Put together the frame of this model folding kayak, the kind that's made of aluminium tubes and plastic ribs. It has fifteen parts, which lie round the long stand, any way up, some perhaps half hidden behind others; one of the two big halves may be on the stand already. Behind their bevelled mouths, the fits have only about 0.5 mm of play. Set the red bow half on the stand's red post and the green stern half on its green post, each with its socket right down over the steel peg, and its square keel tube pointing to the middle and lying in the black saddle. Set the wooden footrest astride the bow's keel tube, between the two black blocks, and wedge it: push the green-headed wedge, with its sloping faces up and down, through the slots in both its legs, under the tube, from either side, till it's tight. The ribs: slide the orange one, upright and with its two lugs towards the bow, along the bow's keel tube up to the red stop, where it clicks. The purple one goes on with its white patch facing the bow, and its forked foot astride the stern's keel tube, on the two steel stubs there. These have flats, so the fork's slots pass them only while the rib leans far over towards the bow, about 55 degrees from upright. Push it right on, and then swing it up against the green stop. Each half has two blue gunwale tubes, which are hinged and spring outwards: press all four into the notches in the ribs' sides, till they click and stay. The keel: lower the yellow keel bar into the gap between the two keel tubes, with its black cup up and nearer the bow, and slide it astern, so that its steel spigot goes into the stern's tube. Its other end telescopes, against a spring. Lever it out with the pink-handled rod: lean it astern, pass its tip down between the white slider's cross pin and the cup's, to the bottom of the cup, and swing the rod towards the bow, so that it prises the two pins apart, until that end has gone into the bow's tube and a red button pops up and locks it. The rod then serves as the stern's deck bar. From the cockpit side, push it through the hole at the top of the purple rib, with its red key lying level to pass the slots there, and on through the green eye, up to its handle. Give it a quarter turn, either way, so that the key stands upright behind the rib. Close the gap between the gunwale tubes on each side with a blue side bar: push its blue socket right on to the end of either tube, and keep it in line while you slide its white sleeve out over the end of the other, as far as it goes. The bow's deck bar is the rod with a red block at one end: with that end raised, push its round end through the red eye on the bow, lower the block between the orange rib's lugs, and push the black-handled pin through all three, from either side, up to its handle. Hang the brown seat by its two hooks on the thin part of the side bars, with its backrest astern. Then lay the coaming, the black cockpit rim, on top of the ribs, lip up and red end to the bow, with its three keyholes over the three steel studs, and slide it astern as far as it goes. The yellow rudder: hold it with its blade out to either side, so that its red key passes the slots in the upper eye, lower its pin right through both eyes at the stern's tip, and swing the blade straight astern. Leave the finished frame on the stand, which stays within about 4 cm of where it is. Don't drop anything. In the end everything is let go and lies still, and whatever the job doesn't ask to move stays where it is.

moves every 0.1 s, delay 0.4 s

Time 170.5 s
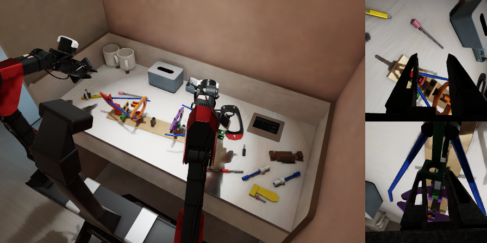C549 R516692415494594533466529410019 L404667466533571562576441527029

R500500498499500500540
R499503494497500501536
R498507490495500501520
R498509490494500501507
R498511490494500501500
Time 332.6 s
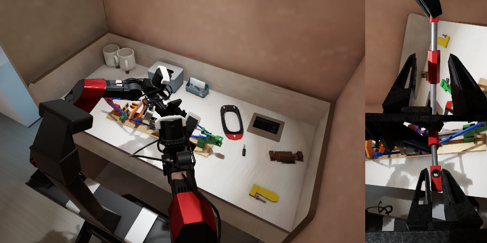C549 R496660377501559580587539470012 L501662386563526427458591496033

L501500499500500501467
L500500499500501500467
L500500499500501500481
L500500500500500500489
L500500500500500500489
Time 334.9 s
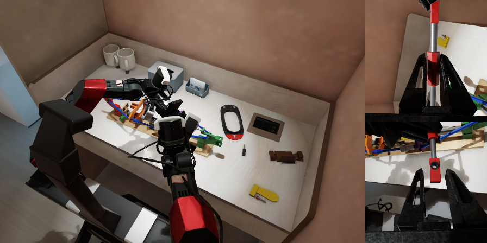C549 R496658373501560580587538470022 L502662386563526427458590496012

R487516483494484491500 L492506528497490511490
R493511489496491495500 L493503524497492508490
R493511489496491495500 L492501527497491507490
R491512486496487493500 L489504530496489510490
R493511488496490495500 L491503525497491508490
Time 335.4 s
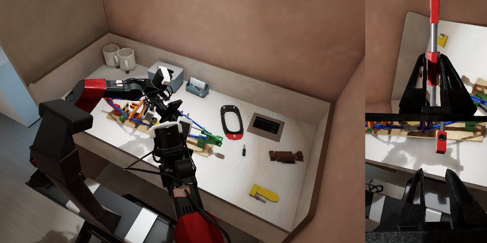C549 R492657364494564577595527485022 L501664388564528428454588493012

R494510488496490495500 L489503527497490509490
R492512486496487493500 L485505529496489511490
R494510488497490495500 L488502523497492508490
R494510488497489495500 L487502526497490508490
R493512485497486493500 L483505528495488511490
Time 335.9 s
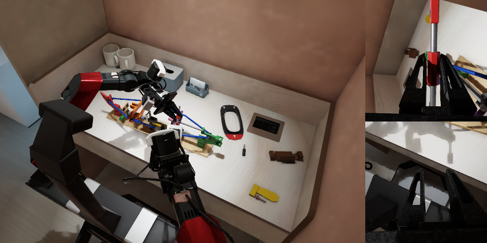C549 R488662359486569571599516504022 L496667402570535438442579479012

R495510488497490495500 L486502522496491508490
R490512496498490497500 L484502524496490508490
R484515501498487496500 L480505525495488511490
R487512501498490497500 L484502520497491508490
R483515508499491499500 L484502519497492507490
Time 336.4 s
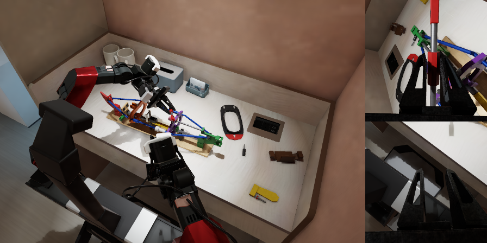C549 R485667353481574565597506522022 L490669413573542446435568465012

R477519515500489500500 L482504519495491508490
R478521515498489499500 L481502519495491508490
R478523514498489499500 L480502519496490508490
R475524516499489500500 L480503517495490508490
R474527515499488500500 L478502517495491508490
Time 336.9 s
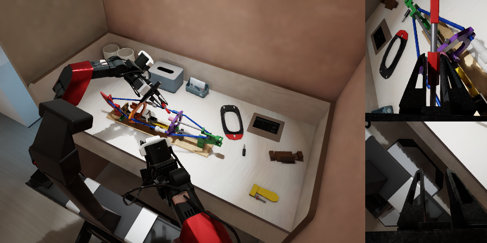C549 R476673355470574560591503541022 L482672423574550455432553449012

R484519509498493499500 L486502512497494505490
R484521507498493499500 L486502511497493505490
R478524509500489501500 L481502512496492507490
R475530508500487501500 L477502514495491508490
R475533507500487500500 L474502516494489509490
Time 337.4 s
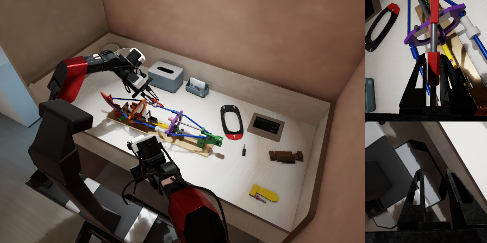C549 R466682362461575554583503556022 L472674431573557461435540436012

R474532507501487500500 L471502515493488510490
R480527505501490499500 L476501511495490508490
R483520510504491499500 L473502511494490509490
R482513517509490499500 L467503511492488511490
R489509512506495499500 L477501509494491507490
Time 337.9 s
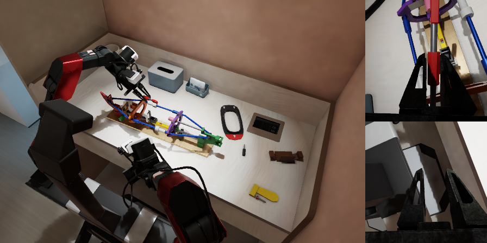C549 R453692366447570548569502573022 L462675436570563467441525423012

R493501516507498499500 L480501507496493505490
R492492526513497499500 L476505505494492507490
R493491523512498500500 L479505505495493506490
R494492524512499499500 L484508506497495503490
R494490529516499498500 L486513505498496503490
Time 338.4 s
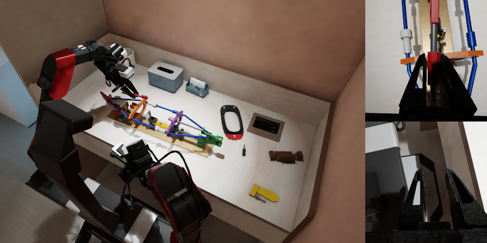C549 R447697372443565549559492580022 L451677440566569470450510414012

R493487533518499498500 L489513505499497502490
R494487532518499497500 L492510504
R494487530518500497500 L496504501
R495486530518500498500 L498501501
R496486528517500497500 L499499501
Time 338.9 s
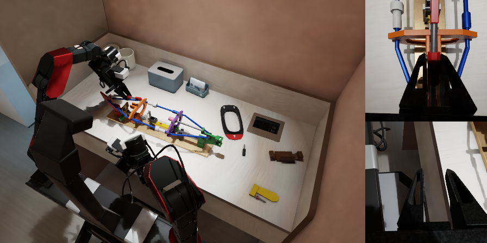C549 R442690385441550563555469577022 L443682442563572471458501409012

R498486528517502497500
R499493517510502498500
R500495514509501498500
R500492515511501497500
R501491516511502498500
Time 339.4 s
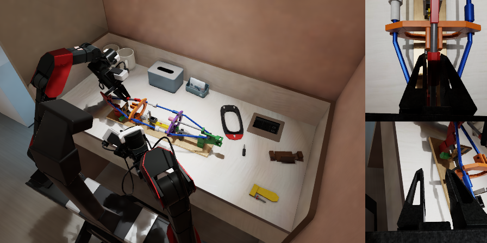C549 R440681398442531575553445564022 L442683442563572471458501409012

R501497510506502499500
R501498509505502499500
R501496509506501499500
R501496509506501499500
R502497508505502499500
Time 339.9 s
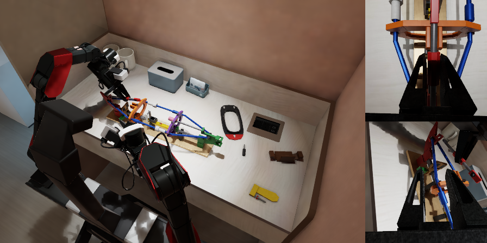C549 R439676404444518581553432551022 L442683443563572472458501409012

R501497507504502499500
R501497507505501499500
R501496507505501498500
R502499506503501499500
R501500504
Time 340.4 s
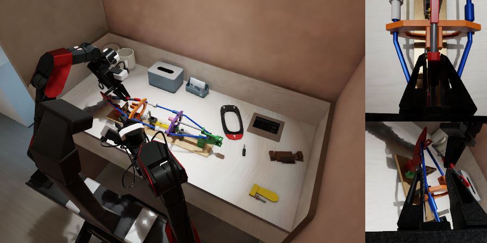C549 R439674408446510583552427543022 L442683443563572472458501409012

R501501502
R501502501
R501501501
R501501501
R501502501
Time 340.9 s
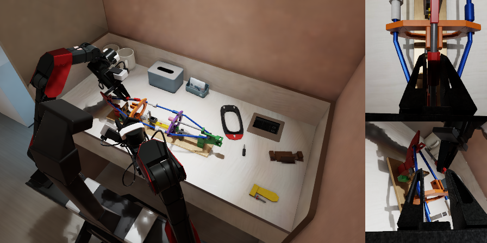C549 R439672409446507584552424539022 L442683443563572472458501409012

R501501501
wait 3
L498502499
L496504499
L497504499
L499502500
hold
hold
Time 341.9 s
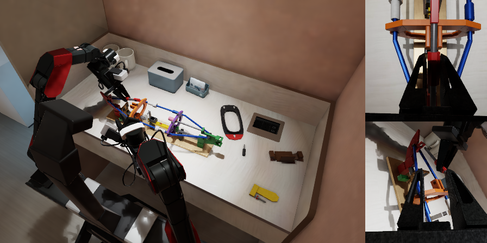C549 R439673409446507584552424539022 L441684442563572472458501409012

hold
L501500499499501501490
L502499498499501502490
L500501500
L497502501
L496503501
L496503501
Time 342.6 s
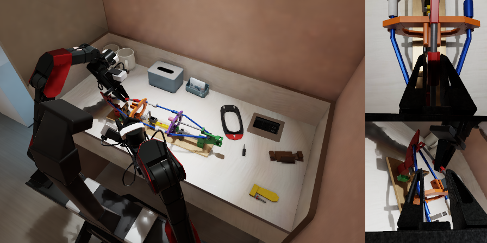C549 R439672409446507584552424539022 L441684442563573472458501409012

L497502501499499502490
L497502501
L496503502
L494503503
L493503503
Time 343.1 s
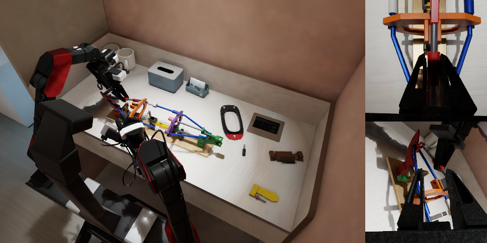C549 R439672409446507584552424539022 L440684443562573472458501409012

L493503503
L493502504
L493502503500500501490
L496502501501500503490
L500503500502500504490
